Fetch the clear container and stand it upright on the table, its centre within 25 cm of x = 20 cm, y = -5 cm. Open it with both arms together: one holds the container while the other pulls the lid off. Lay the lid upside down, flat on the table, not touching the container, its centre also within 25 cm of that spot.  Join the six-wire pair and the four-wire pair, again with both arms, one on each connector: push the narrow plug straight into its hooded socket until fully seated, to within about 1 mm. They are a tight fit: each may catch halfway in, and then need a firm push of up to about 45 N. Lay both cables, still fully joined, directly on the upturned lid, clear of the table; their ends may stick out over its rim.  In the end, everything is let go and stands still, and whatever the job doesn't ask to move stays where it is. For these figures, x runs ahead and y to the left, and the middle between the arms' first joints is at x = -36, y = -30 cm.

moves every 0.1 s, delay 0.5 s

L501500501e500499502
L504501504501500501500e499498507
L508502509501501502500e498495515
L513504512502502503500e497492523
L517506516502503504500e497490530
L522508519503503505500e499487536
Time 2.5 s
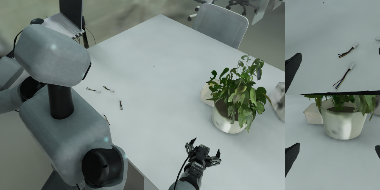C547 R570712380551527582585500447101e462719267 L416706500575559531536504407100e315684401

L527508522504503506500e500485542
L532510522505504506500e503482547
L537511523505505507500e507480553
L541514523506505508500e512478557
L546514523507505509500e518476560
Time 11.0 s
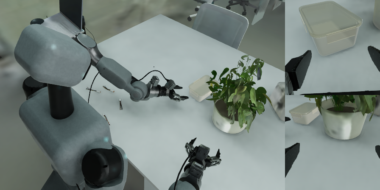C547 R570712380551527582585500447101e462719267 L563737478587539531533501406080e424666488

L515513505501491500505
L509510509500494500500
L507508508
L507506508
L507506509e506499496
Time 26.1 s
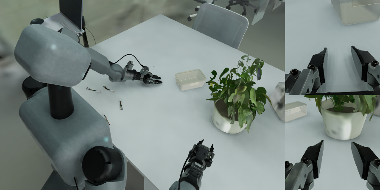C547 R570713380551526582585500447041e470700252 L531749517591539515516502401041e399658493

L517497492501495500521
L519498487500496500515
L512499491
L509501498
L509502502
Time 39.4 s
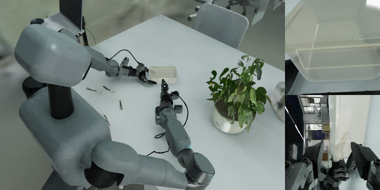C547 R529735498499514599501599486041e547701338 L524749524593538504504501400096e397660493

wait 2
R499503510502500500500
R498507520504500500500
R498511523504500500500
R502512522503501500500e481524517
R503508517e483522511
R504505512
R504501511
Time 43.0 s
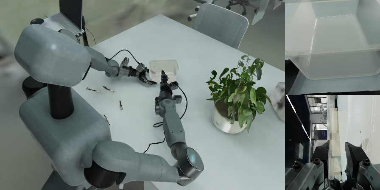C547 R529727513499508600501600492024e540709348 L524749523593538504504501400096e397660493

hold
R503499486500500496490 L499500502500500500514
R506498471499500493490 L499500502500500500506
R506498474499500494490 L500500502501500500505
R502497474500499494490 L503493504
R502497469500499492490 L503492504
R505499473499500494490 L502494504
R502496474500499494490 L491493502
R503496469500499493490 L479493501
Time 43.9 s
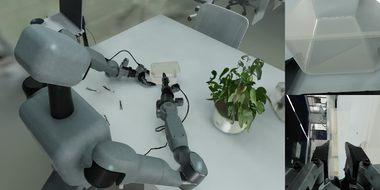C547 R531727506499509600506599491024e542707341 L523751522592539503503500400099e397660493

R506499474499500494490 L479496500
R503497474499499494490 L479496498
R504496469500499493490 L477495496
R506497474500499494490 L480496499
R503498475500499494490 L479490495500503503500
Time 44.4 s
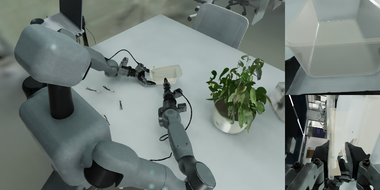C547 R533726492499509600518598491024e546703329 L521749523593538504504502400099e395659492

R504496470500499493490 L476481491501505506500e467485493
R505498474499500494490 L478480496501503504500e469487492
R501499488500498484490 L480479492501505504500
R498499498501497473490 L475481487501507507500
R501500500501497470490 L472477491502506507500
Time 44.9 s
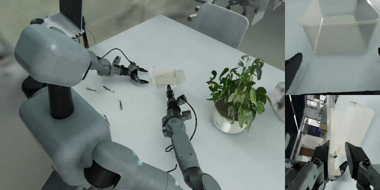C547 R536725478499510599529595491024e548697315 L510747523592539503503502400099e384656491

R502500501501497468490 L470483488502507507480
R504500501501497465490 L468488487502508508480
R504500500501498470490 L472493490502507507485
R504500500502498473490 L473494490502506506476
R503500500502498470490 L468498487502507507480
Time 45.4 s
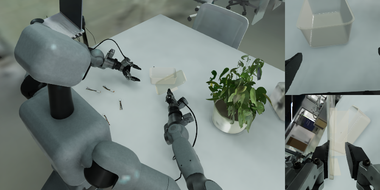C547 R537724470498510599557582493024e549692308 L497739519587550496493504400099e370649487

R504500501501498469490 L466499487502507508485
R503499501501497469490 L467498488502507508476
R503499501501497469490 L468497487502507507479
R504499500502498470490 L469498488501506507486
R503499500502498469490 L469500487501506507482
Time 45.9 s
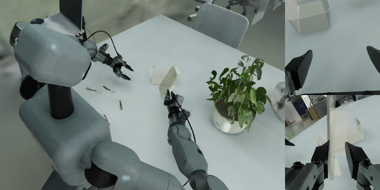C547 R537723470498509600592538499024e551687310 L481735513578562487479505402069e357646481

R503499500501497468490 L468502487502507507485
R503498501501497470490 L470503488502507507489
R504497501502498471490 L472507489502507507500
R503499501502498471490 L472510488502507507500
R501499501502497471490 L470513488501506507500
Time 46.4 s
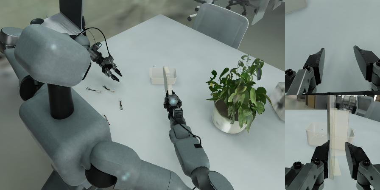C547 R538723470497508600598482505024e553683311 L463736507565573480466504406039e346650474

R501498501501498482490 L483507492501504503500
R502498501501498475490 L496501497
R501497501502496460490 L501498499
R500506501501496466490
R500516501498497478490
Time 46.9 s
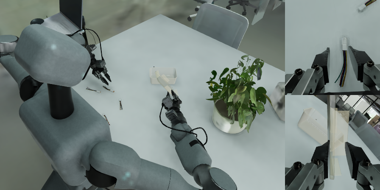C547 R538722470496508600573432509024e554680312 L446740502551582475454502411026e339656469

R501524501497497482490
R502522501497497481490
R502522501497498483490
R501520501497498486490
R501513501498499492490
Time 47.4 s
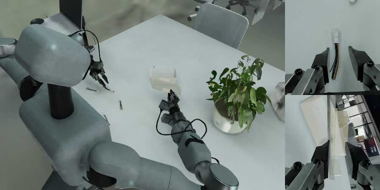C547 R537724470494511599529405512024e555676314 L444741500549583475452501412026e337659467

R502510501500500497490
R501509501
R500511500
R500508501
R501505501
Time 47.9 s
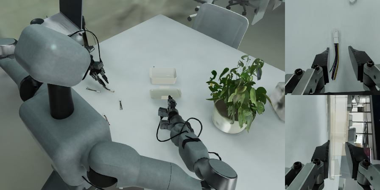C547 R537735470494518598501402518024e556676318 L444741500549583475452502412026e337659467

R501504501498500500490
R501504501497500500490
R500505501496500500490
R499506500496499500490
R499506500496499500490
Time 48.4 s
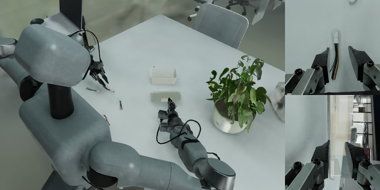C547 R537740470494518598499402518024e555677320 L444741500549583475452502412026e337659467

R499506499
R499506499
R499505498
R499505498
R499505498
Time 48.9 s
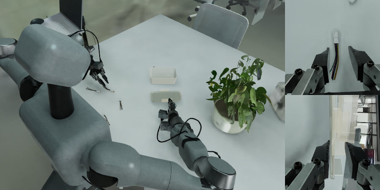C547 R538741471494523597499403523023e556677321 L444741500549583475452502412026e337659467

R499505498
R499505499
R499503499
hold
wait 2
R500499500501500500516
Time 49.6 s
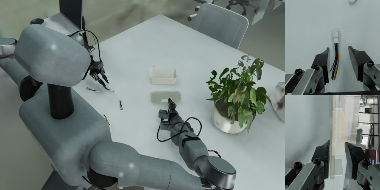C547 R538742471494524597499403524023e556676321 L444741500549583475452502412026e337659467

R500499500501500500516
R501498501501500499514
R502496502501500499505
R502496502
R501497501
R500498501
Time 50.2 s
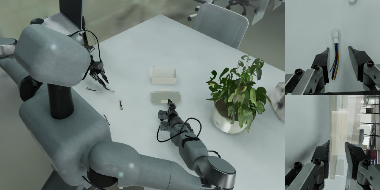C547 R537743470494525597499403525028e556676321 L444741500549583475452502412026e337659467

R500500503492500500500
R500502504484500499500
R498497506481500498500
R498498506481500499500
R498497503483499499500
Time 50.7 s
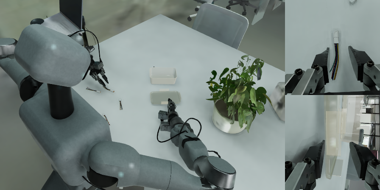C547 R537743470494525597499403525038e556675322 L444741500549583475452502412026e337659467

R500498500485500499500
R502494491492501501500
R501490484498502503500
R501488481498507509500
R497483487498510514500
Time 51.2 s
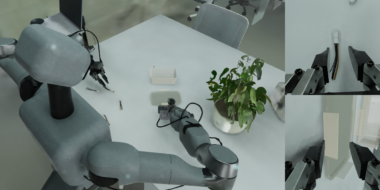C547 R537745472494553585498415553037e558668326 L444741500549583475452502412026e337659467

R494478493498511515500
R491480493497512515500
R477482497498510514500
R467485500499509513500
R467490501499506511500
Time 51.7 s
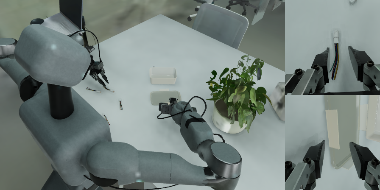C547 R538741466495561579509422562038e558663324 L444741500549583475452502412026e337659467

R465494501498506511500
R464495501498509512500
R467497501499506510500
R467499501499506510500
R466500501498509512500e500505515
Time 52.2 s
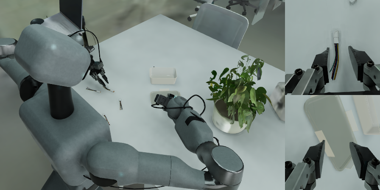C547 R530733464495563578540430559038e558663322 L444741500549583475452502412026e337659467

R466500500499506511500e500500515
R468501500498505509494
R466502500497508511494
R465500501499506511495
R466500500499506511500e498503518
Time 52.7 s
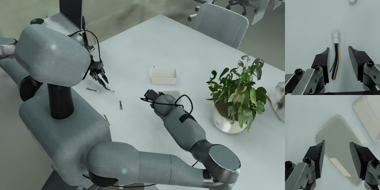C547 R516731465495564577561441553038e557668326 L444741500549583475452502412026e337659467

R464501501498508512500e498499523
R467501500498506509500
R468504499498507510495
R464504500498509513495e494512522
R469503499498506511500e497498520
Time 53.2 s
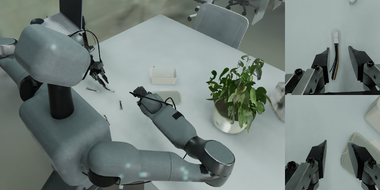C547 R501732466493564576578456545032e557673334 L444741500549583475452502412026e337659467

R473508500498505509500
R474511501498507509500
R470514499498506510500e493506522
R482507500499504506500e498489517
R489509499499503504500
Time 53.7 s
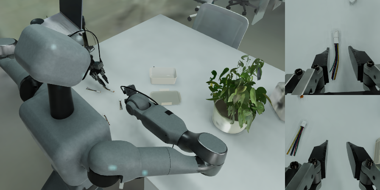C547 R485732467491565576591474533028e555677345 L444741500549583475452502412026e337659467

R489510499499503505500
R487513498498503505500e497498511
R489510499498503504500e498493512
R493507499499502502500
R494507499499502503500
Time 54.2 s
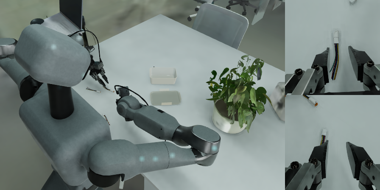C547 R475736468490565576596487523028e552678353 L444741500549583475452502412026e337659467

R493508499499501503500
R493507499499502503500
R493507499499502503500e498501505
R494505498e499498504
R499503499
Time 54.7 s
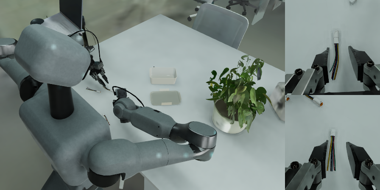C547 R470740468489565575598494518028e551678358 L444741500549583475452502412026e337659467

hold
R499502499
R499502498
R499502498
hold
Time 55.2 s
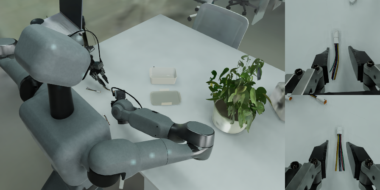C547 R467742468489565575599498516028e550680359 L444741500549583475452502412026e337659467

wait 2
R499505508500502500500 L507507497500502500500
R499509515 L512512495500504500500
R500510515500503500500 L509515494499504502500
R502509512500503500494 L505515496499502502495
R500509509500502500494 L503513498
R501508508 L502512498500501501500
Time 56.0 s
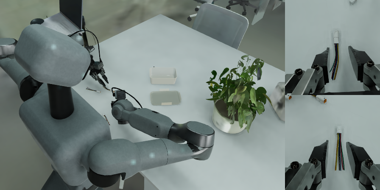C547 R467743468489565575599499516028e550680360 L445741500550583475452502412026e338658468

R501506507 L502509498
R501505505 L501507498
R500505503 L501507499
R500505502 L501507499
R499505503 L500507499
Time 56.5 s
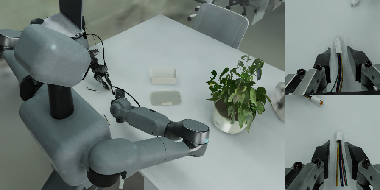C547 R467747474491565575599499512023e547683364 L449746498548583472448502415022e345650473

R500505503 L500506499
R500504502 L500505500
R500502502e498507499 L499503500
Re498506499 L499502500
L499502500
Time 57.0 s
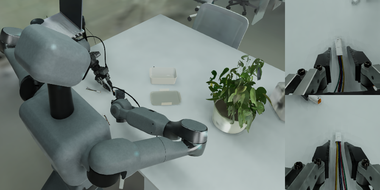C547 R467749475492565575599499512023e546684365 L450749498548583472447502415022e347649475

L499502500
L499502500
L499502500
L499502500
L499502500
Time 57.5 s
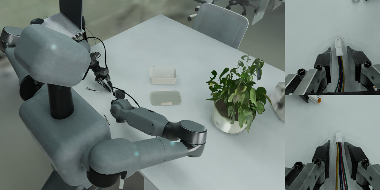C547 R467750476491565575599499512022e545686365 L451750497548583472447502415022e348648476

L499501500
L498501500
L498501500
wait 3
R500501501
R500501501500500500478 L499501500500500500478
R500501500500500500478 L499501500500500500478
R500501499500500500487 L499501501500500500487
R500501500500500500493 L499501501500500500491
R500501500500500500493 L499501501500500500491
R500501500500500500493 L499501501500500501491
R501490499 L500490499
R501479498 L501480498
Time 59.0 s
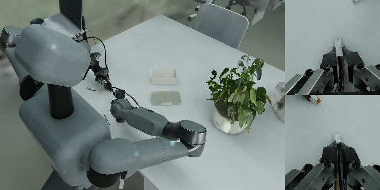C547 R467751477492565575599499512008e545686366 L451750497548583472447502415009e348648476

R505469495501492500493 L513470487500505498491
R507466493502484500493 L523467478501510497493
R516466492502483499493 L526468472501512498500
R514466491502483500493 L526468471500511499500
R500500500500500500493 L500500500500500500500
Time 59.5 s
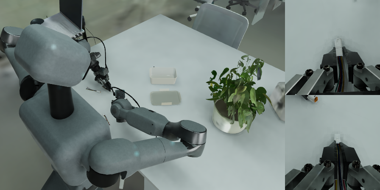C547 R468750476492566575599499512008e546684364 L449749497546584472447500415009e348648476

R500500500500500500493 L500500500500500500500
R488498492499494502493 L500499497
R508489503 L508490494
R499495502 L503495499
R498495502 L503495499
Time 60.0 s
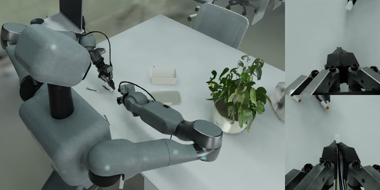C547 R472738472476566572594499533008e554671354 L457738487543584466437501423000e350644477

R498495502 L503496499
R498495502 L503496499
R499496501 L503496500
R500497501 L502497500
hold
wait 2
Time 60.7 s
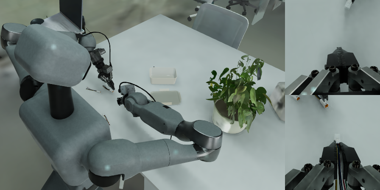C547 R471739470474566570594500535008e554672354 L456739487542584465437500422000e350644477

hold
L491501510500499500514
L483503519500497499509
L480505525501496499515
L482505521500496500509
L486504517500497500507
L491503511
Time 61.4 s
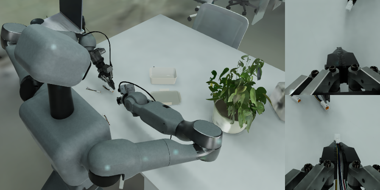C547 R471738471473566571594500535008e554672354 L457738487543584465436500423001e350645476

L492503509500498500509
L492502509500499500509
L492503509500499500506
L493503507
L493503505500498500500
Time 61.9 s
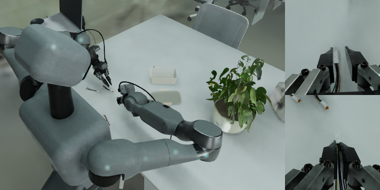C547 R471738471473566571594500535008e554671354 L449739496545583467440501420016e346648474

L494503505
L495503505
L495502505
L495503504
L496503503
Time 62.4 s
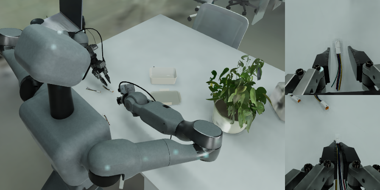C547 R471738471473566571594500535008e554671354 L447739499546583468441502419025e345649474

L497503501
L498502500
L498502500
L498502500
L498502500
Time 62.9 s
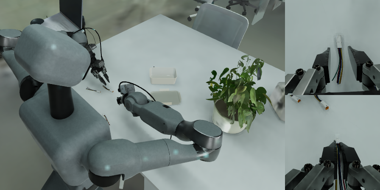C547 R471738471473566571594500535008e554671354 L445739502547583469442502419025e344650473

L499502500
L499502500
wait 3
L504508497
L508514493501501500500
L507515490
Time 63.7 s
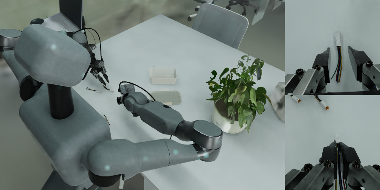C547 R471738471473566571594500535008e554671354 L444740502546583468442502419025e344650473

L506512491500502501500
L505511494
L504509494
L502507495
L502506496
L503505497
L502505497
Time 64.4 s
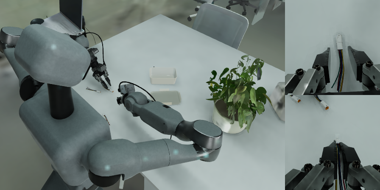C547 R471738471473566571594500535008e554671354 L447746500546583469441503419025e347648475

L502504498
L502504498
L501504498
L500502499
hold
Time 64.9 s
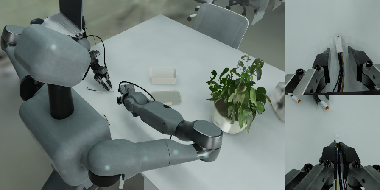C547 R471738471473566571594500535008e554671354 L448749498545584469441502419025e349647477

L499502499
L499502499
hold
hold
hold
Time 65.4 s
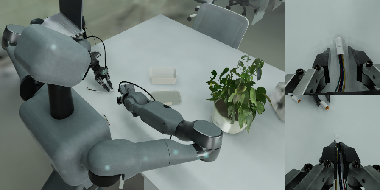C547 R471738471473566571594500535008e554671354 L449750498546583469441503419025e350647477

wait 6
L499502499499500501475
L499502499499500501475
L499501500500500500484
L499501500500500500491
L499501500500500500491
L499501500500500500491
hold
hold
hold
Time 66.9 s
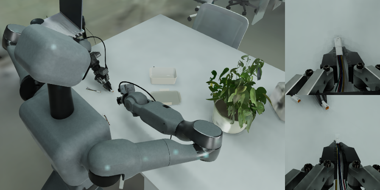C547 R471738471473566571594500535008e554671354 L449750498546583468441502419009e351646477

hold
R500499500 L500493500
R500497500 L500485499
R502493498500496500493e503480498 L509476491500503499491
R504490496500493500493e505471495 L519471483501506499491
R511489495500493499493 L523470478501507499491
R511489495500493499493 L524471475500508498491
R509492496500494500493 L520477479500506498491
R508491497500494500493e502476494 L520478480500506499491
R509491495500493499493e501472494 L521475477500507499491
